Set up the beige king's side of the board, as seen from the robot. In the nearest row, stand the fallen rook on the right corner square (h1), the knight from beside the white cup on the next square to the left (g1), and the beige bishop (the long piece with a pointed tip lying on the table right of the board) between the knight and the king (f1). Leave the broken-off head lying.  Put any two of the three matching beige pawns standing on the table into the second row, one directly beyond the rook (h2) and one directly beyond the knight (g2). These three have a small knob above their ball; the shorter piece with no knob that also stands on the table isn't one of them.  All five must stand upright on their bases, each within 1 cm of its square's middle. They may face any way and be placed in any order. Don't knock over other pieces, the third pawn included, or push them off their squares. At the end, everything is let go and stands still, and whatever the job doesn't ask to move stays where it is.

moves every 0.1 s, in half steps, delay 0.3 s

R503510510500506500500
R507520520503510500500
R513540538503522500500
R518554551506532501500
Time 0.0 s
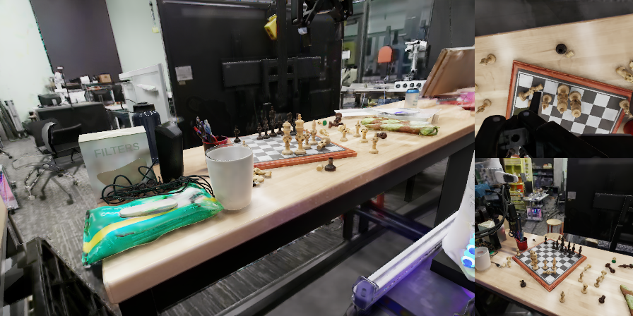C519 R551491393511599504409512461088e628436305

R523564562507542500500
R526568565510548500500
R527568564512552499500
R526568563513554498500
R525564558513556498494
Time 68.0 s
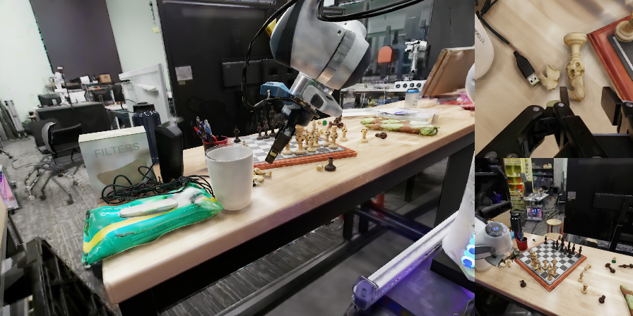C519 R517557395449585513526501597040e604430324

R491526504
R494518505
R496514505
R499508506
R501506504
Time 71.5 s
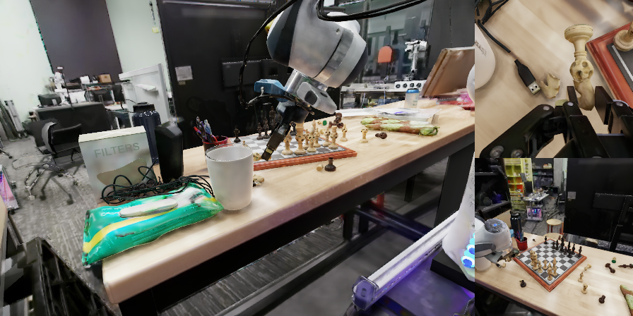C519 R515555396450586513527501596025e605430323

R497502502
R497502502
R497502502
R497502502
R497502502
R497502502
R497500502
R495500504
R495498504
R498498504
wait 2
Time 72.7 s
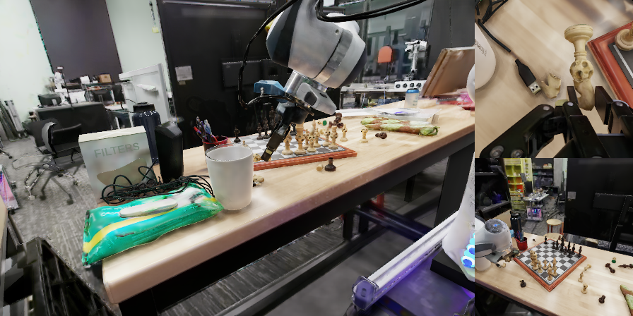C519 R515555396450586513526501596025e605430324

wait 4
R501486502503492500490
R501470502506484501490
R505448504507470502490
R508428501508458504490
R518418504512450506490
R524416505514448509490
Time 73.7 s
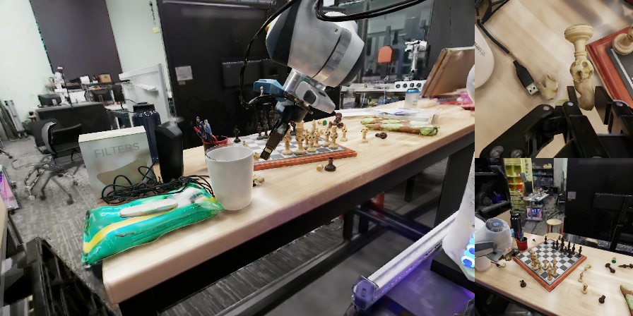C519 R514554397450586512523500597025e605430324

R528422504514448509490
R530428503517446510490
R530436503517446510490
R530440503518446511490
R531446505517448513490
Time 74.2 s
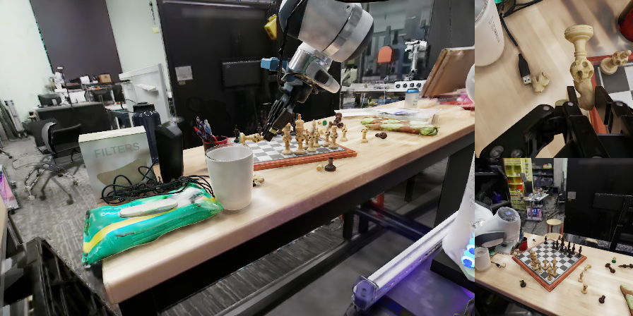C519 R517541400445583503493492599025e611431317

R531448505518448514490
R531450505521448515490
R529452506521448515490
R528454504522448516490
R528454504522450516490
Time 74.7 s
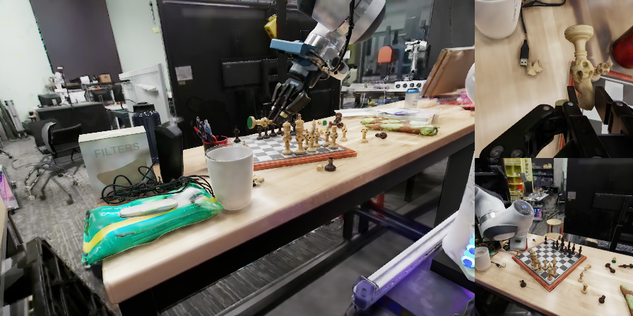C519 R522532404440580495463478590025e616431314

R529456506523450518490
R531458505525452517490
R531458505526452518490
R528460504526452518490
R528462504527452520490
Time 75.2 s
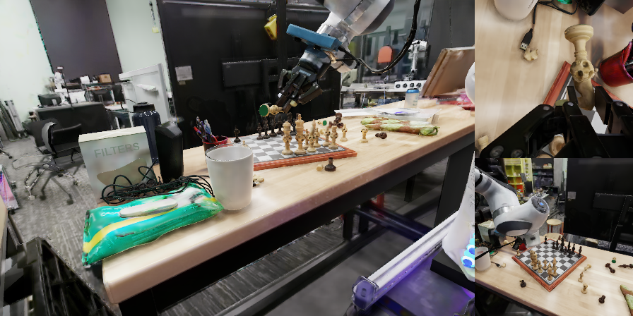C519 R528524408435575488441461571025e619431316

R529464506527454520490
R528466507528454522490
R528468507528454522490
R527470510530456520490
R525472511530456520490
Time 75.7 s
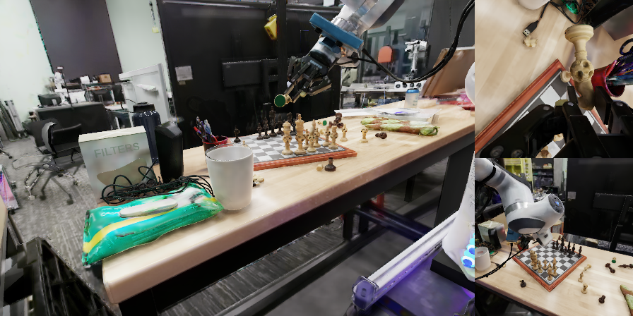C519 R535518412431570483431442544025e622431317

R525474511533456521490
R525476511533456521490
R525478511533458521490
R525478511533458521490
R524480512534458522490
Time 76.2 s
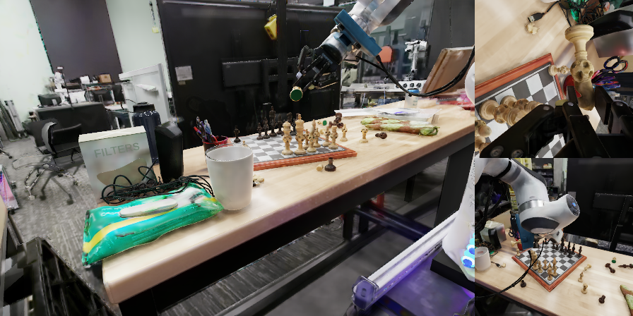C519 R542513416427565480432428512025e624430320

R525482514534460522490
R525486514537460523490
R526488515537460523490
R526492515538462522490
R526496515538462522490
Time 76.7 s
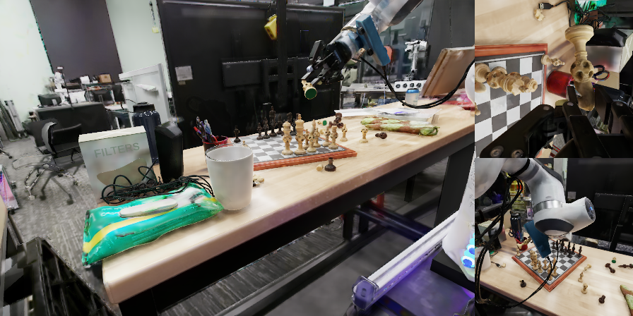C519 R549510421423561479443420480025e625430324

R526504515538462522490
R525510514540462520490
R522518513541464522490
R519524513541464522490
R514530509541466522490
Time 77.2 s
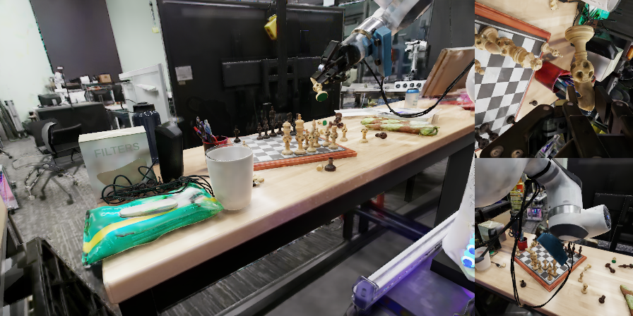C519 R557510425420556478460423449025e626429329

R510534510542466524490
R504538509544468522490
R499538508545470524490
R494540509543472525490
R490542507545472527490
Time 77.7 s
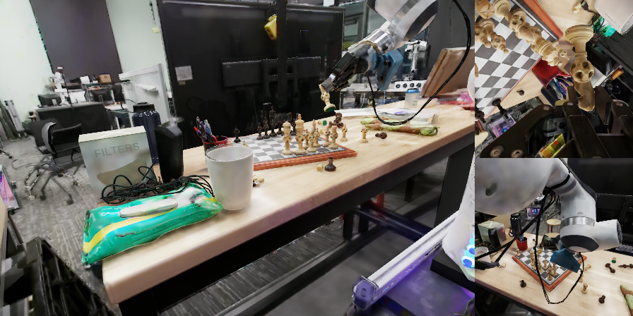C519 R564517428418553478480438424025e625429336

R486546505545474527490
R485550503545474527490
R481556501546476526490
R482560499546476526490
R479542495533484521490
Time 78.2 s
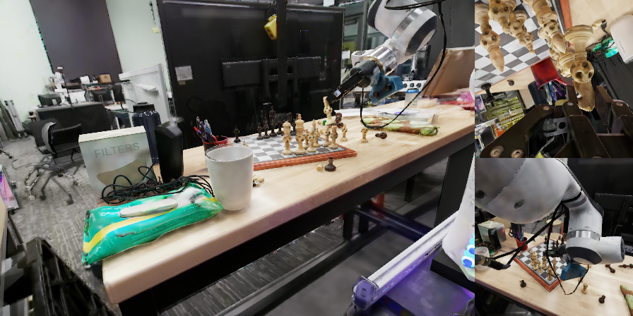C519 R567527431417551479500462408025e622429344

R479538495526488518490
R478530497520490517490
R476526495519492516490
R476524495515494514490
R476516495511496512490
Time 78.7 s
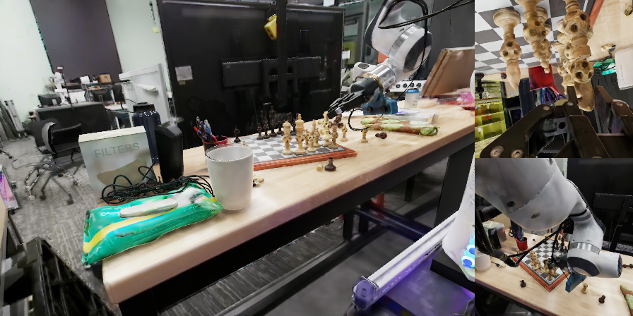C519 R568538431415548480514484402025e618430353

R478504494505498511490
R479496495504498509490
R479490495503500510490
R478486497502500509490
R478486497502500509490
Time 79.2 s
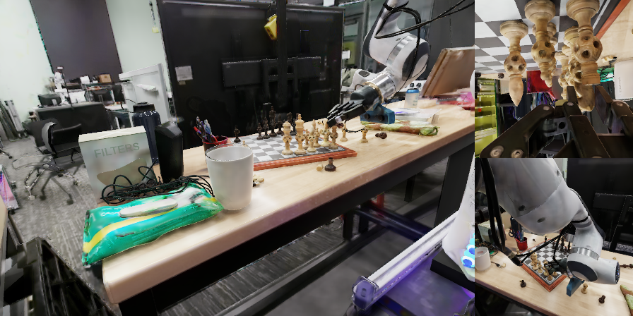C519 R568543431414547480518492402025e615431358

R478488497502500509490
R482496496500500507490
R489506495
R495516496
R498520497
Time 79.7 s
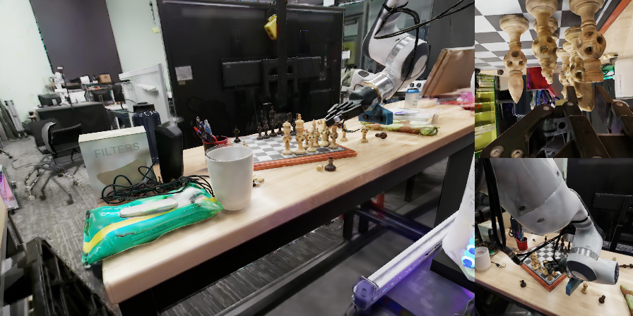C519 R566542431413545481518493402025e615431358

R498522497
R498518497
R498510497
R498506497
hold
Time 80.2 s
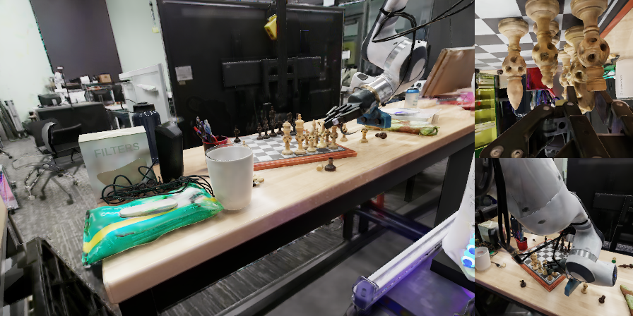C519 R565545431412544481518493402025e614431360

hold
hold
R499500498500500500514
R499500498500500500509
R499500498500500500509
hold
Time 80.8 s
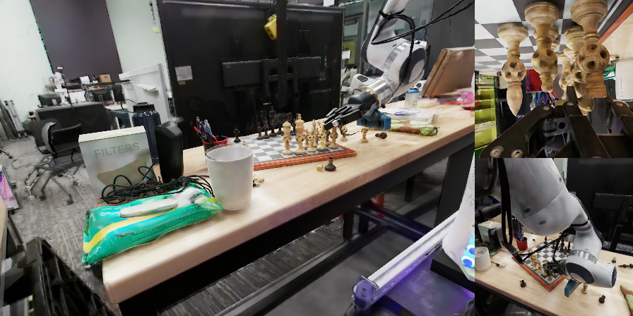C519 R565546431412544481518493402025e613432361

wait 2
R506486501
R512476503
R522452506501500494500
R533430508503500488500
R539414506504498472513
R540406508508500457513
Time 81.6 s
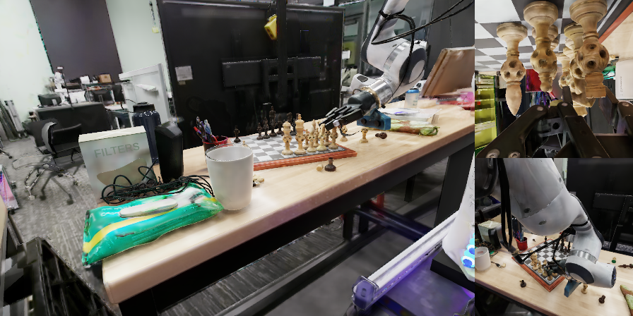C519 R565545431412544481518494402034e614431360

R536400508510502453514
R528396507512504456505
R521422505511506467500
R521454505506506478500
R520484503504506485500
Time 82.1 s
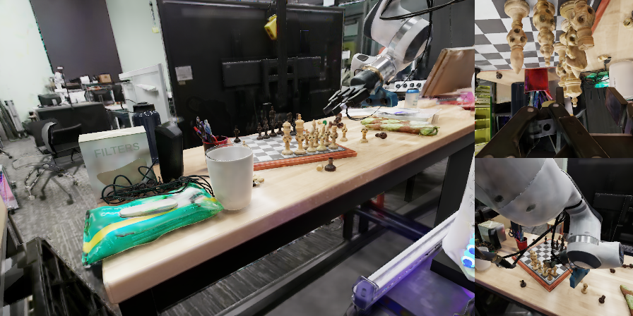C519 R570532432421557480520493402049e621429347

R518504504501506487500
R516512505501504487500
R515510504501504487500
R511504505500504490500
R507500502501502494500
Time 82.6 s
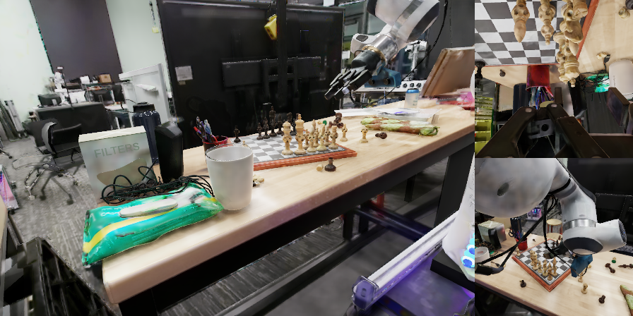C519 R571524432425563483519495402050e625429337

R503496500
R502494499
R502496499
hold
hold
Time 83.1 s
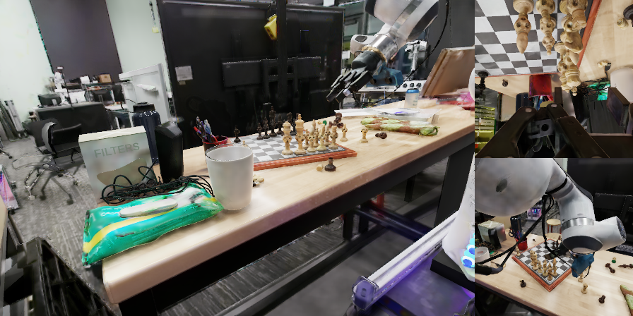C519 R572525433428567484517494402050e625429336

hold
hold
hold
hold
hold
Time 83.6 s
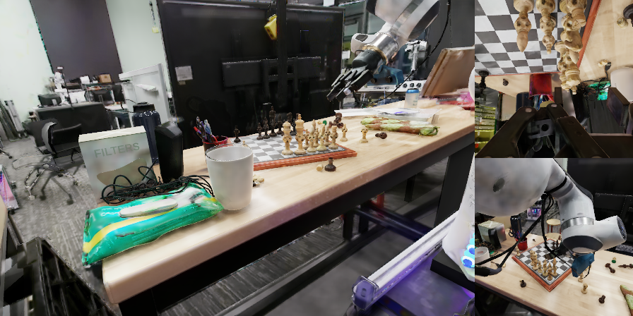C519 R572524432428567484517495402050e625429336

hold
hold
hold
hold
hold
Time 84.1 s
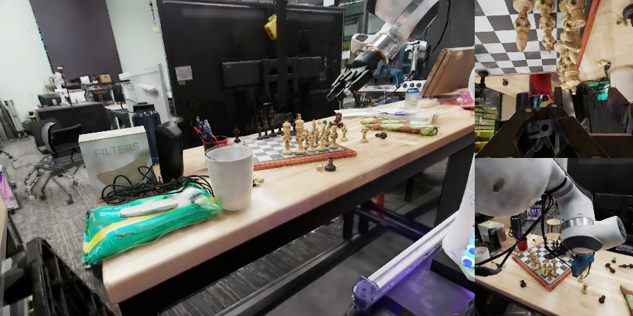C519 R572525432428567484517495402050e625429336

hold
hold
hold
hold
hold
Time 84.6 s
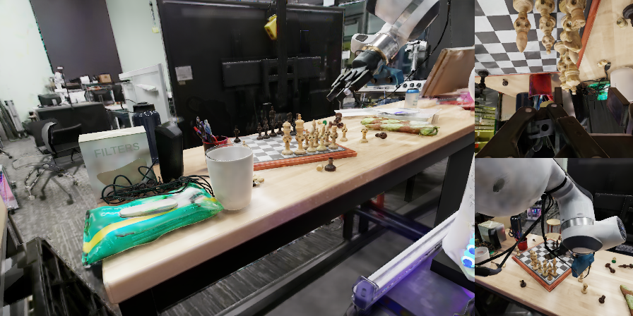C519 R572525432428567484517495402050e625429336

done
